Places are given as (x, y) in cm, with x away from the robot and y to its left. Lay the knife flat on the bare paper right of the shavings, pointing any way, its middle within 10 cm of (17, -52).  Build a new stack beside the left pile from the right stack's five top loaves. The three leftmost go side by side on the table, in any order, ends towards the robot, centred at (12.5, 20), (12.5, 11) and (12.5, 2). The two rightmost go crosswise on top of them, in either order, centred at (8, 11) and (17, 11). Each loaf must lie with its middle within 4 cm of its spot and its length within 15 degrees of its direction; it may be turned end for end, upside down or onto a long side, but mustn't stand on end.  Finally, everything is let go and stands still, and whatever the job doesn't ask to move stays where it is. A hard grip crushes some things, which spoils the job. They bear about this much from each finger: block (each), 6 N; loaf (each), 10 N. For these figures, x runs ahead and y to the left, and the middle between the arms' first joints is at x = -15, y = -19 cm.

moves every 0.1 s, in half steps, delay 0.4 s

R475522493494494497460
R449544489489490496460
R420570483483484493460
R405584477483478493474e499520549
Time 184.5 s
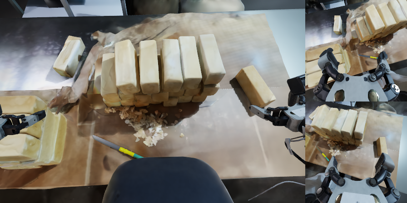C567 R583613303472558577594500534121e635628210 L413611295518560578598498479120e374616187

R434552484487482496486e496442467
R432552484487484492495e488380431
R404572479482480489500e477332427
R375598469477474484500e460282430
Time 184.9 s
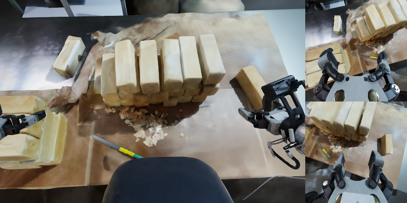C567 R569626300468567567590500543067e635631217 L413611295518560578598498479120e374616187

R360616465473470479500e438238436
R355630460472470475500e412204450
R357642458471470470500e380182468
R365654457470474466500e345178492
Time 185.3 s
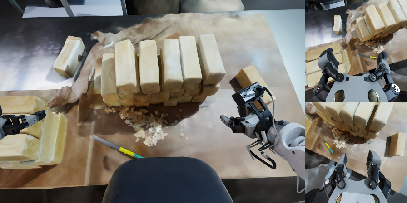C567 R558635298464573558586503550063e634629224 L413611295518560578598498479120e374616187

R384662465470482462500e312202519
R412662480473492461500e290266550
R420644492478492462500e292360584
R409620484483484469500e320448608
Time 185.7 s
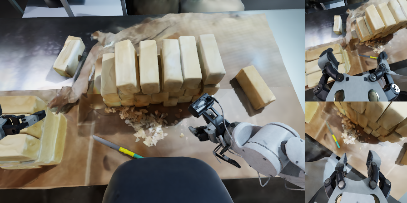C567 R530650291456581538570504571063e623608234 L413611295518560578598498479120e374616187

R399602474484478479500
R397594471483476481500
R395594473484478479500
R397594473485478479500
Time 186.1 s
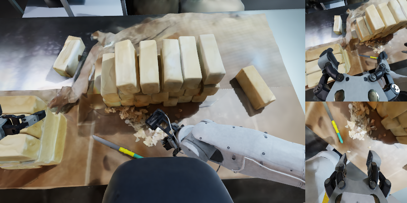C567 R510677287474594522564500577063e590579247 L413611295518560578598498479120e374616187

R397592473487478479500
R409580475489480482500
R418570479491482484500
R435556486494488487500
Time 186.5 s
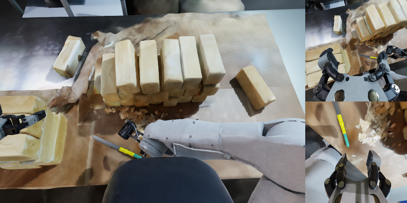C567 R488698281488599507549500587063e557586264 L413611295518560578598498479120e374616187

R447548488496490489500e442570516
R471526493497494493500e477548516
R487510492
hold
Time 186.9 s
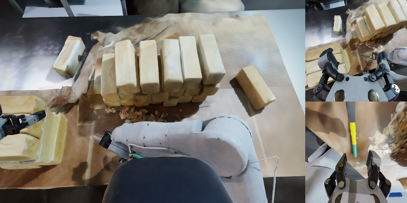C567 R474709278497600500540501592063e538596268 L413611295518560578598498479120e374616187

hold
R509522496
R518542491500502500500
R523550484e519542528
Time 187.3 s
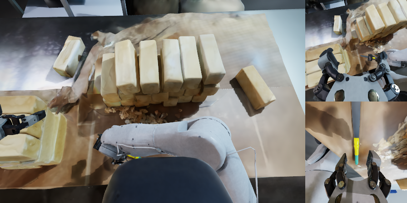C567 R470713277500600499538501593063e533603270 L413611295518560578598498479120e374616187

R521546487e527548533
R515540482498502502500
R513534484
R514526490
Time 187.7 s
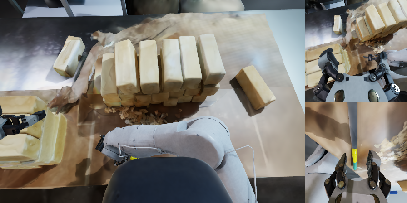C567 R473719277501600501538499592063e533606271 L413611295518560578598498479120e374616187

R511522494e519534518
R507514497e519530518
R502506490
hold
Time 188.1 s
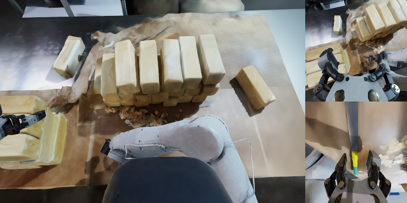C567 R476726274500600500539500592063e536613275 L413611295518560578598498479120e374616187

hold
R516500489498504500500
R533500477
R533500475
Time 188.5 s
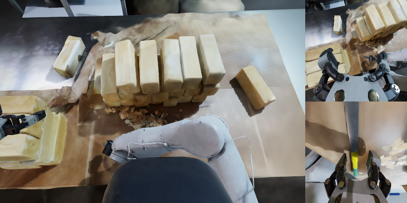C567 R476728273500600500539500592063e539616277 L413611295518560578598498479120e374616187

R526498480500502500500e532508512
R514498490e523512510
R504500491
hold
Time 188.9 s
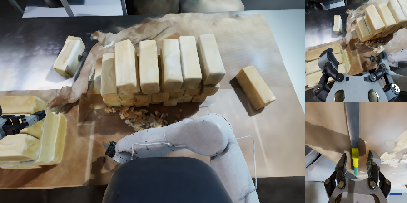C567 R481728270500600499541501591063e541616278 L413611295518560578598498479120e374616187

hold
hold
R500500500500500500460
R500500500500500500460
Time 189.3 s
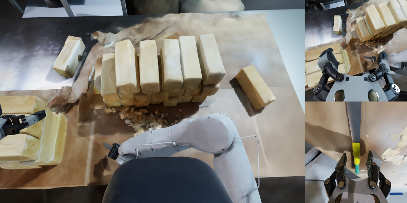C567 R483728269500600499541501591063e544617279 L413611295518560578598498479120e374616187

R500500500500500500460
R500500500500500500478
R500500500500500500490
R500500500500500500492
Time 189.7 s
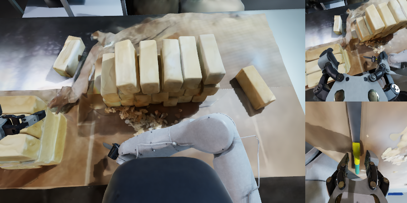C567 R483728269500600499541501591031e544617279 L413611295518560578598498479120e374616187

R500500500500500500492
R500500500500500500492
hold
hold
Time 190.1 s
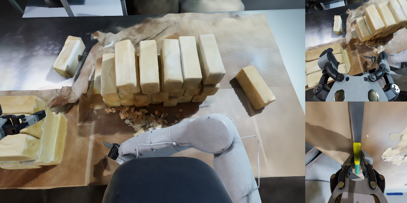C567 R483728269500600499541501591017e545616279 L413611295518560578598498479120e374616187

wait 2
R506484501
R510468502
R511456506
R511452506
R506470503e520488502
R500490502e510502502
hold
